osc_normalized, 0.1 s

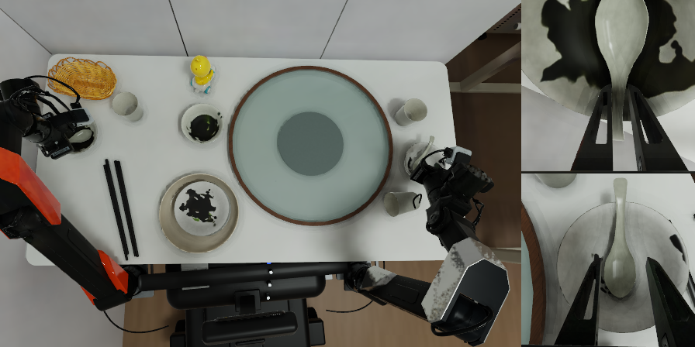R 311 -486 68, 69 -27 -67, -36 -93 0, 32. L 377 488 43, 8 13 -99, -86 -50 -14, 13. Camera 150 7 853, 17 -5 -98, -1 -100 5

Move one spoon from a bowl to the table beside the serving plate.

[0.000, 0.000, 0.000, 0.000, 0.000, 0.000, 0.29, -0.022, -0.050, 0.027, -0.004, -0.018, 0.003, 1.00]
